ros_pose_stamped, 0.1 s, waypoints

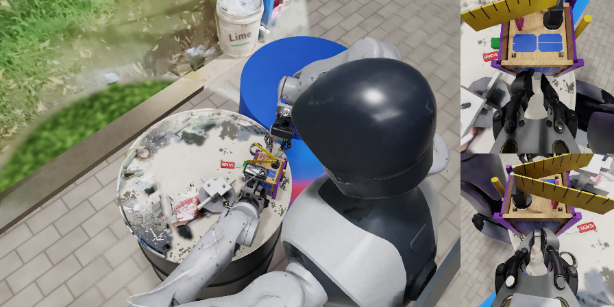R 342 -175 66, -34 79 -50, 92 39 -1, 12. L 295 -58 66, 30 -73 -61, -92 -38 0, 11. Camera -13 398 1192, 36 -37 -86, -72 -70 0
right_pose: {position: {x: 0.3422, y: -0.1755, z: 0.0657}, orientation: {x: -0.481, y: -0.721, z: -0.271, w: 0.418}}
right_gripper: {position: 0.0116}
left_pose: {position: {x: 0.2951, y: -0.0585, z: 0.0660}, orientation: {x: 0.746, y: -0.498, z: 0.366, w: 0.246}}
left_gripper: {position: 0.0115}

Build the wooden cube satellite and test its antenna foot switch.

right_pose: {position: {x: 0.3465, y: -0.1788, z: 0.0881}, orientation: {x: -0.483, y: -0.720, z: -0.276, w: 0.414}}
right_gripper: {position: 0.0000}
left_pose: {position: {x: 0.3009, y: -0.0617, z: 0.0883}, orientation: {x: 0.747, y: -0.497, z: 0.368, w: 0.245}}
left_gripper: {position: 0.0000}
